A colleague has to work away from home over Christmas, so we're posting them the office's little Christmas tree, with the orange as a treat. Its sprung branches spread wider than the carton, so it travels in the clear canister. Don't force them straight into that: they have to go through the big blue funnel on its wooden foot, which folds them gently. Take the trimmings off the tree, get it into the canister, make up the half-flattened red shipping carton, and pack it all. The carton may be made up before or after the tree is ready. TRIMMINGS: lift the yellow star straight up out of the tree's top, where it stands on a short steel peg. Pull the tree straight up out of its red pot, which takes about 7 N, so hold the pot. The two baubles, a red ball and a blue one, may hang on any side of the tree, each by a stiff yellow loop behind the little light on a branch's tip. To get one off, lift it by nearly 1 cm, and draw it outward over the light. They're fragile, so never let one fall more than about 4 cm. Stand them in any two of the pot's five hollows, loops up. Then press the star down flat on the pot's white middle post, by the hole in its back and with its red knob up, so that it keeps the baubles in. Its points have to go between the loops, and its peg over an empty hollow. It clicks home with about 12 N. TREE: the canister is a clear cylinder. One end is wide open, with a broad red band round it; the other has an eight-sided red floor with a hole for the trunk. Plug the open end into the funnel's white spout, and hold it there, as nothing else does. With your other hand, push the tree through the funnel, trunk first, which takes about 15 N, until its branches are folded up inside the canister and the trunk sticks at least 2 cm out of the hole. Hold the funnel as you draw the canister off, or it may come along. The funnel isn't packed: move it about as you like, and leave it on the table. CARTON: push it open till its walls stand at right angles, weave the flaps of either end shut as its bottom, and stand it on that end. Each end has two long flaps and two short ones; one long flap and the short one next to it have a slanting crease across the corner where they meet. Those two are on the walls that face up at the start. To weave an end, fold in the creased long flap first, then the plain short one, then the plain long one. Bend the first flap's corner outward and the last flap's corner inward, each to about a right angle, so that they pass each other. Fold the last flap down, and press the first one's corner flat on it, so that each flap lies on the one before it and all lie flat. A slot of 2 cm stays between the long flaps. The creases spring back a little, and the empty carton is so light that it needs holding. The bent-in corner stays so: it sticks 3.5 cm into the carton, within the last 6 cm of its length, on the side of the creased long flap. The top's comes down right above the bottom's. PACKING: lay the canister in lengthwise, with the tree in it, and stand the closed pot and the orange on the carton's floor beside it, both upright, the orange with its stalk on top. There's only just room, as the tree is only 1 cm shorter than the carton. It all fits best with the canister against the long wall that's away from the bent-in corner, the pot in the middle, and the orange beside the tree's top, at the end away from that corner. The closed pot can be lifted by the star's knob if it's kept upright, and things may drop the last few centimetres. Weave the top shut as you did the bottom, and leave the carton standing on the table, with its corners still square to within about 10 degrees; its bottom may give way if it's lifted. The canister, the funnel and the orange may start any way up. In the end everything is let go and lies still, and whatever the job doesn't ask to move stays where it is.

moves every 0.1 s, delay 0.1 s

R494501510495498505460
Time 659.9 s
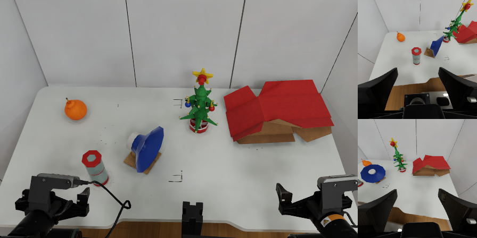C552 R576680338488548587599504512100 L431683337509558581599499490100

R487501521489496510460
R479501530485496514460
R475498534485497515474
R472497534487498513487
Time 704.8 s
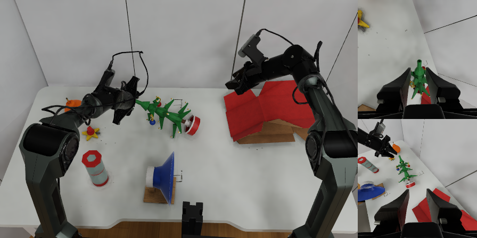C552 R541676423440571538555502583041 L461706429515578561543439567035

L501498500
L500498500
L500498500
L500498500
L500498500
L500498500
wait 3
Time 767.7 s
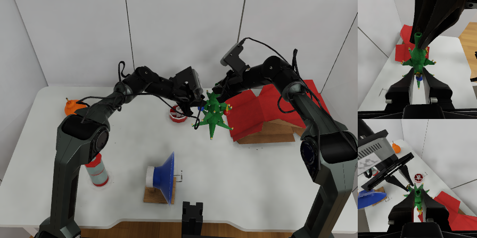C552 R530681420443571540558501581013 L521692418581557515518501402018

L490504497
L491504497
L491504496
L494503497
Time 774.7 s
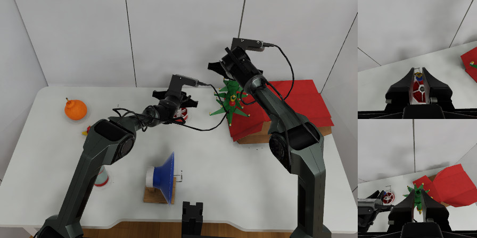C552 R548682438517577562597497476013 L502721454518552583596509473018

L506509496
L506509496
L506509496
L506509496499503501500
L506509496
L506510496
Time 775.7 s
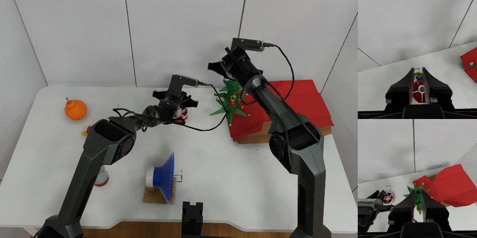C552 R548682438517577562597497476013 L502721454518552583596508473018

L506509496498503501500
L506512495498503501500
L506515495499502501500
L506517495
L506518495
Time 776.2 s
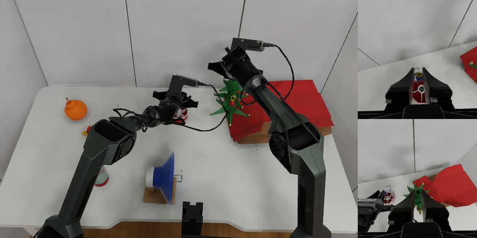C552 R548682438517577562597497476013 L502721454519552583596508473018

L505518495498502502500
L505517495498502502500
L505517495498502502500
L505517495498502502500
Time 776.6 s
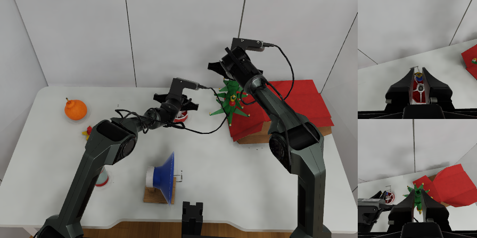C552 R548682438517577562597497476013 L502725453519553583596508473018

L505514496
L505511496
L505508496
L505506497
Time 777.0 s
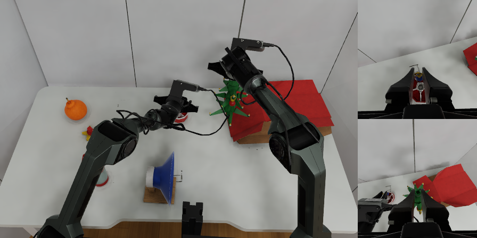C552 R548682438517577562597497476013 L502727453519554582596508473018

L505506497
L505506497
L505506497
L505506497
L504505497
L503503498
L501502499
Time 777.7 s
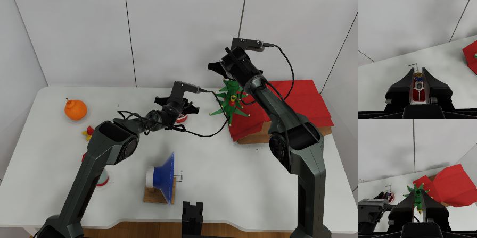C552 R548682438517577562597497476013 L503728452519554582596509472018

hold
hold
L500502499
L500502499
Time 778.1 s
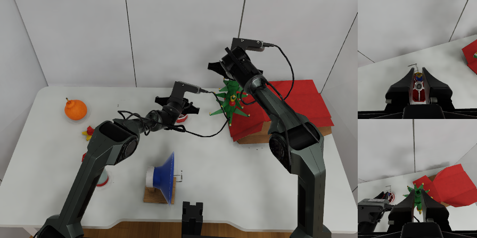C552 R548682438517577562597497476013 L504728452519554582595509471018

L500502499
hold
L500502499
hold
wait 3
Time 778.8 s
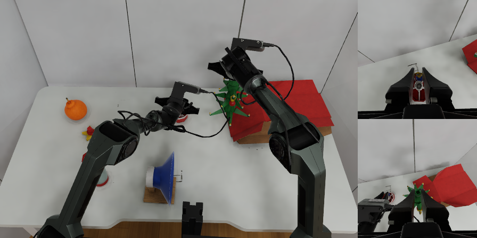C552 R548682438517577562597497476013 L503729452519554582595509471018

L500502500
L500505501498500500500
L501506501
L501506501497500501500
L501504503
L501502503498499500500
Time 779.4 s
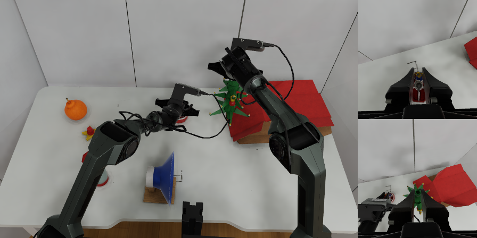C552 R548682438517577562597497476013 L504731451519557580595510471018

L501502504498499500500
L501502504
L500500503
L500498503
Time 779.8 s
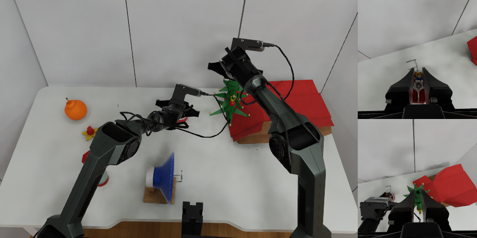C552 R548682438517577562597497476013 L504734451518559578595510471018

L500497503
L500497503
L500497503
L500497503
L500498503
L500497503
L500497502
L500497502
L500497502
L500498502
L500497502
L500497502
L500497502
L500497502500500500514
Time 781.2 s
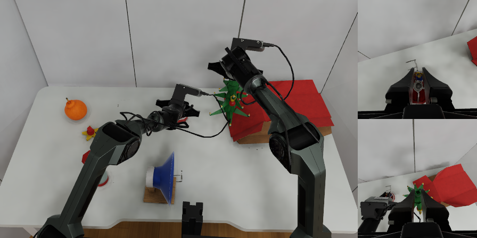C552 R548682438517577562597497476013 L504734452518559578595510471018

L500498502500500500510
L500497502500500500505
L500497503
L500496503
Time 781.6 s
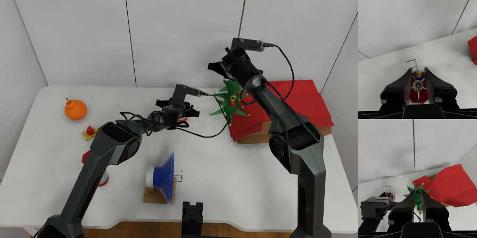C552 R548682438517577562597497476013 L504734452518560578595510471028

L500496503
L499497502
L499497502
L500492502
L500487502
L500483502
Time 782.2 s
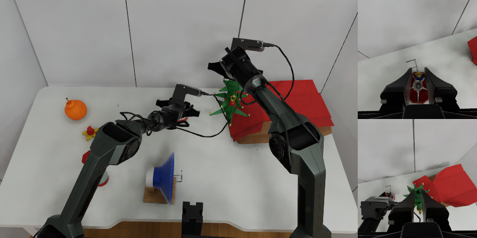C552 R548682438517577562597497476013 L504734452518560578595510471028

L501478502
L501472500501501497500
L500470498501501496500
L498471495500502496500
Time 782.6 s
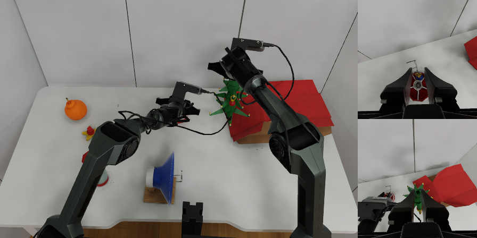C552 R548682438517577562597497476013 L504730451518561577595509470028

L497475492499502495500
L498483494500502497500
L498489498
L497494500
